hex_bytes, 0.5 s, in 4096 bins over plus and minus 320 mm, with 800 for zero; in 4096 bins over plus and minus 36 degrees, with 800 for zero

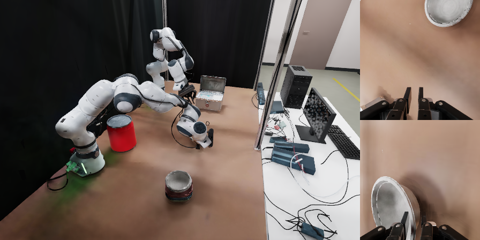R 130 840 1089, 7 77 63, -10 63 -77, 23. L 96 648 1341, 42 90 9, -88 43 -20, 14. Camera 875, 0 51 86, 100 0 0

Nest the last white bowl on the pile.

80F804805800800800E77800800800800800800D4D
